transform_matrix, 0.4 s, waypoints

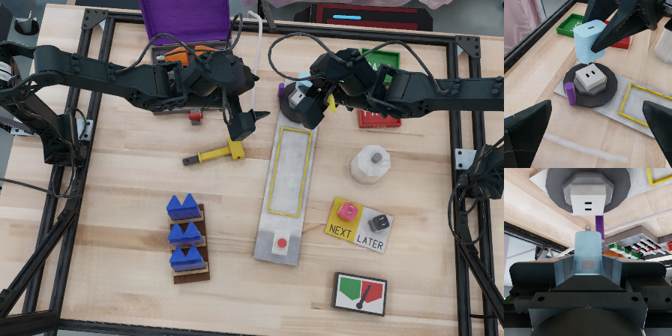R 173 -65 109, 43 61 -67, -81 58 0, 28. L 132 39 117, 29 -77 -57, -94 -35 0, 79. Camera -258 27 964, 26 2 -97, 8 -100 0
right matrix: -0.392 -0.812 0.433 0.173 -0.540 0.584 0.606 -0.065 -0.745 0.004 -0.667 0.109; gripper: 0.028
left matrix: 0.202 -0.936 0.288 0.132 -0.535 -0.352 -0.768 0.039 0.821 0.001 -0.572 0.117; gripper: 0.079

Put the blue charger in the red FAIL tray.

right matrix: -0.392 -0.812 0.432 0.173 -0.541 0.583 0.606 -0.064 -0.744 0.004 -0.668 0.149; gripper: 0.019
left matrix: 0.200 -0.936 0.289 0.132 -0.535 -0.351 -0.768 0.039 0.821 -0.001 -0.571 0.117; gripper: 0.080
